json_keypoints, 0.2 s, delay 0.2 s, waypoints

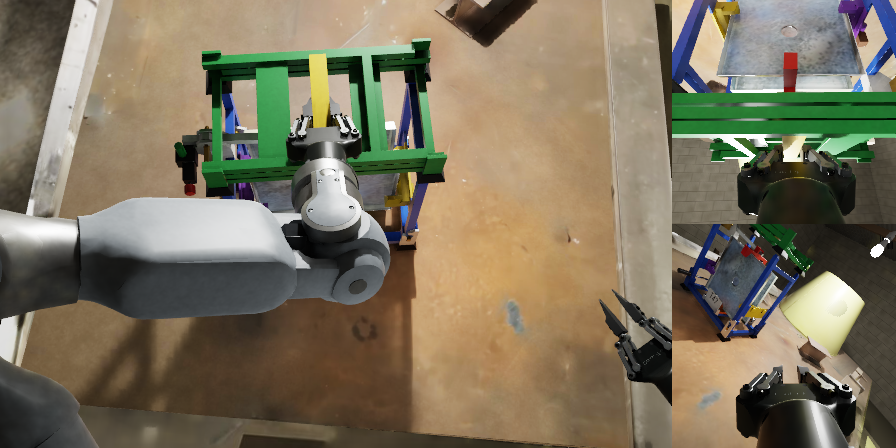R 387 -330 221, 83 48 -28, 54 -57 62, 21. L 585 114 385, 85 13 -51, -15 99 0, 24. Camera 156 56 1149, 32 3 -95, 8 -100 0
{"right": {"points": [287.2, -387.9, 255.2, 375.5, -318.2, 208.7, 397.9, -341.7, 234.2]}, "left": {"points": [483.4, 97.9, 446.0, 582.1, 135.5, 385.0, 588.8, 92.1, 384.9]}}

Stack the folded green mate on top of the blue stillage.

{"right": {"points": [287.1, -389.0, 255.1, 375.7, -319.4, 209.1, 397.7, -342.4, 234.9]}, "left": {"points": [484.5, 96.3, 444.0, 586.0, 121.5, 384.4, 589.0, 101.8, 384.5]}}
